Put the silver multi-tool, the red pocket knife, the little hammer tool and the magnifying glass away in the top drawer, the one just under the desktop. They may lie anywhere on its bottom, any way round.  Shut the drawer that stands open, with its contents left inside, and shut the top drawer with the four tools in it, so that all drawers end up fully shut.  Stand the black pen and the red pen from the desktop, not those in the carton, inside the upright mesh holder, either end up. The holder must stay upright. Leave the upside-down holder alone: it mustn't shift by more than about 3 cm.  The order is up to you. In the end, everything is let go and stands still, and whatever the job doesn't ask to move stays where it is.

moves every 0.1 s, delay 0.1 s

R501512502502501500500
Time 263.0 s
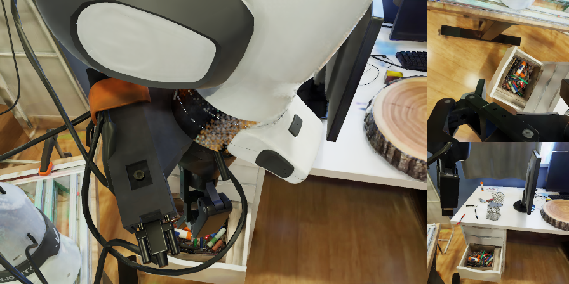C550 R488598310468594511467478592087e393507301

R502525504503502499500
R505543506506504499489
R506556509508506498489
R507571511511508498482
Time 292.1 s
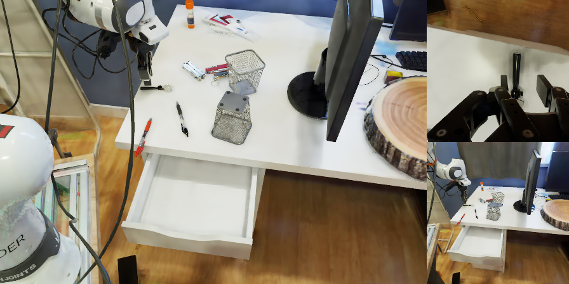C550 R453680462499600500497499600039e423537379

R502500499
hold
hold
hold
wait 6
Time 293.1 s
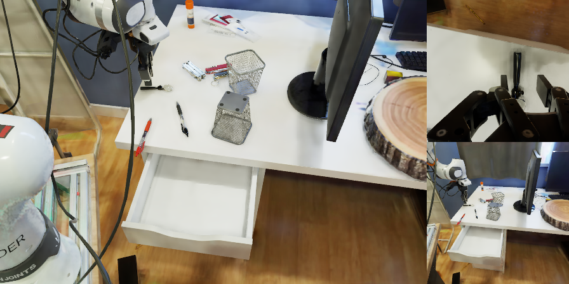C550 R453680462499600500498500600039e423537379

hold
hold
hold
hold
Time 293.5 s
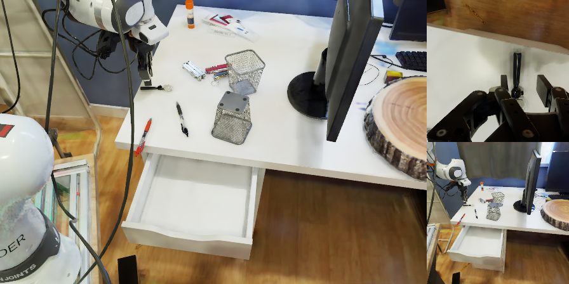C550 R453680462500600500497500600039e423537379

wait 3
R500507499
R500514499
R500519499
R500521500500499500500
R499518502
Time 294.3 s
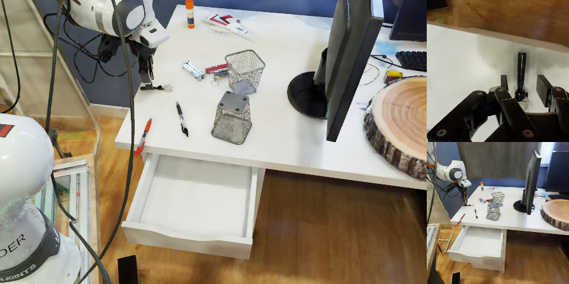C550 R454683460501600499497501600039e423539380

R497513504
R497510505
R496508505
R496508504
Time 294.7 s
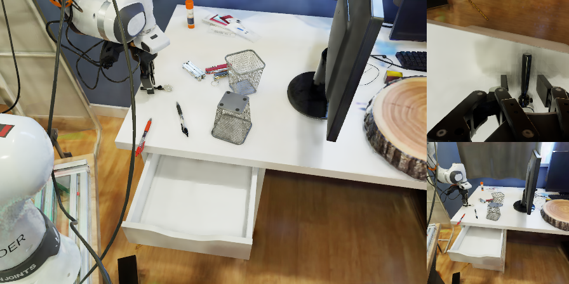C550 R454687460502600498497502600039e422542382

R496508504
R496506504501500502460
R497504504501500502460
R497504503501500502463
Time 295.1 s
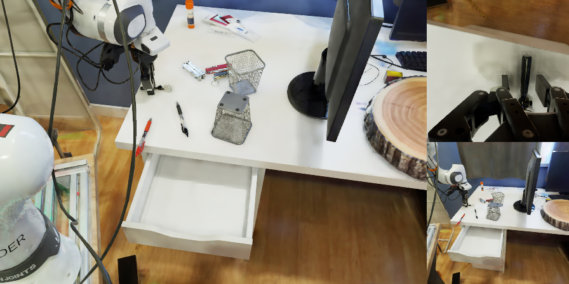C550 R454688461502600499496501600032e422543383

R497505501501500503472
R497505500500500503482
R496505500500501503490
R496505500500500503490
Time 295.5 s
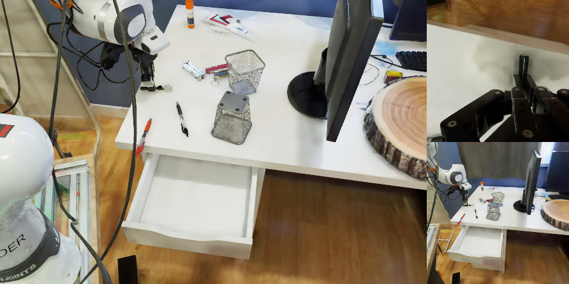C550 R454688461502600499496501600009e422543383

R496505500500500503491
R496505500
R496505500
R496505500
R496505499
R496505499
R496505499
R496505498
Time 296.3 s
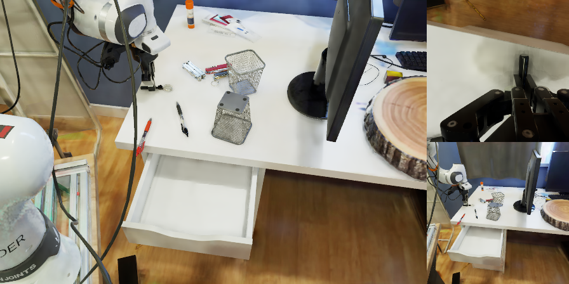C550 R454688461502600499497501600009e423543383

R496505498
R496505498
R496505498
R496505498
R496505498
R496505498
R496505498
R496505498
R496505498
R496505498
R496495498
R496485498
R497474491500496502491
R498463484500493502491
R502456461500483503491
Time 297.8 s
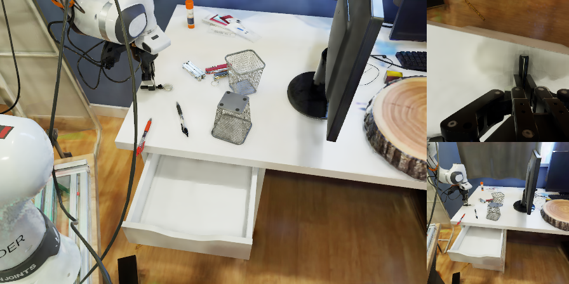C550 R454687462501600500495500600009e424541382

R505453437499474503491
R509456416499466504491
R509460405501461504491
R509464400502459504491
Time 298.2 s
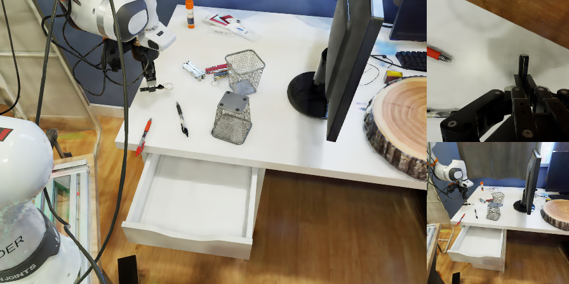C550 R457680449498600499471501596009e427531374

R509466399503457504491
R511467400504457504491
R512467402504457504491
R516467404505457503491
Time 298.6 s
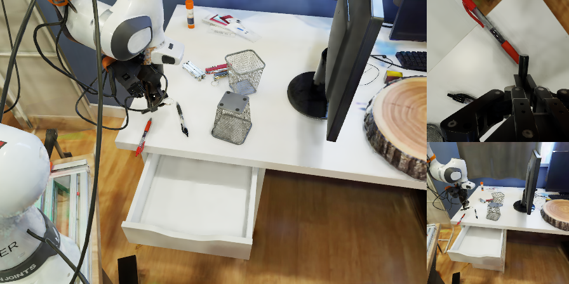C550 R462674419493600498430497572009e434518358

R518467406506457503491
R519471410506457503491
R519475414506458503491
R516492424506462502491
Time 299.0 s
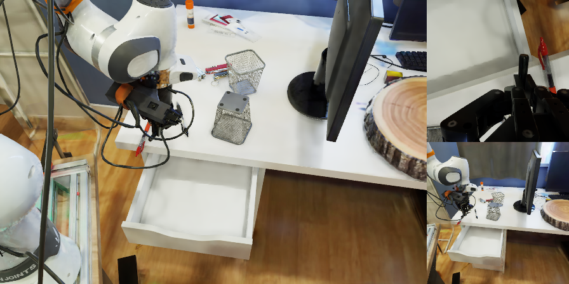C550 R467670396489599497409492541009e438510345

R513507434506466501491
R508533449506472501491
R505553461505477501491
R502574476503483500491
